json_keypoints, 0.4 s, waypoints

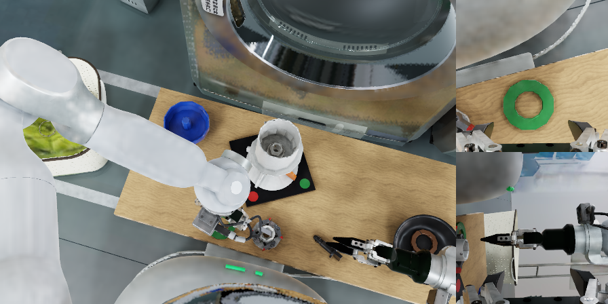R 292 -159 288, 2 100 0, 0 0 100, 73. L 300 88 188, 0 1 -100, 26 97 1, 83. Camera 105 22 1264, 31 8 -95, 26 -97 0
{"right": {"points": [289.4, -278.8, 287.9, 291.7, -158.9, 241.3, 291.3, -158.7, 333.9]}, "left": {"points": [300.2, 87.2, 307.8, 313.4, 137.8, 188.2, 286.6, 38.4, 187.5]}}

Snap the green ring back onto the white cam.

{"right": {"points": [289.8, -278.7, 288.2, 291.9, -158.9, 241.5, 291.5, -158.6, 334.1]}, "left": {"points": [291.6, 88.6, 282.3, 305.6, 138.4, 162.3, 277.6, 38.6, 162.4]}}
